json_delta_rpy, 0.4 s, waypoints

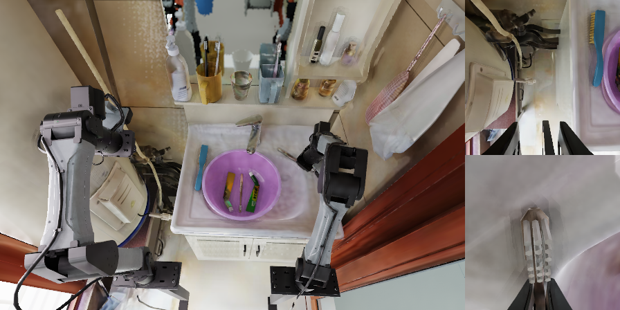R 453 -299 4, 28 15 -95, -78 62 -13, 11. L 280 285 318, 46 0 -89, 0 -100 0, 29. Camera -121 -35 873, 57 3 -82, 4 -100 -1

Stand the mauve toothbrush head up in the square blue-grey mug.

{"right": {"position": {"x": -14.5, "y": 6.9, "z": 64.0}, "rotation": {"roll": -2.6, "pitch": -1.4, "yaw": 3.8}, "grip": 0.00}, "left": {"position": {"x": 0.1, "y": -0.2, "z": 0.1}}}
